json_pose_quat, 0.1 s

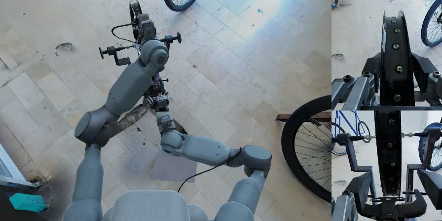R 633 23 460, 96 27 -6, 27 -96 -2, 63. L 825 74 675, 86 23 -45, 25 -97 -2, 37. Camera 73 -27 1507, 38 0 -92, -1 -100 0
{"right": {"position": [0.633, 0.023, 0.460], "rotation": [0.099, -0.723, -0.091, -0.677], "gripper": 0.063}, "left": {"position": [0.825, 0.074, 0.675], "rotation": [0.074, -0.844, -0.105, -0.521], "gripper": 0.037}}

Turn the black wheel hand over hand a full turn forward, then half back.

{"right": {"position": [0.663, 0.038, 0.444], "rotation": [0.095, -0.727, -0.088, -0.674], "gripper": 0.062}, "left": {"position": [0.843, 0.080, 0.677], "rotation": [0.074, -0.849, -0.102, -0.514], "gripper": 0.033}}
